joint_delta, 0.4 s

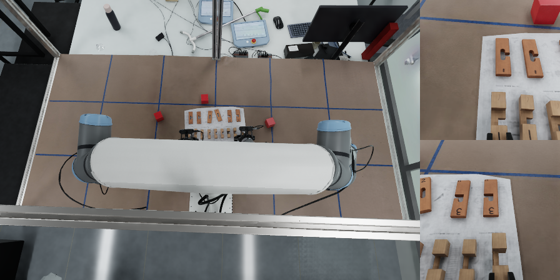R joints 10 -77 109 -72 63 78, 362 -195 53, 56 4 -83, 7 -100 0, 18. L joints -7 -112 -108 -96 -61 -91, 335 160 49, 55 4 -83, 8 -100 0, 18. Camera -181 -4 1635, 30 1 -95, 3 -100 -1

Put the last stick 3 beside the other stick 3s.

R497509464524497508483 L500492535484497497482
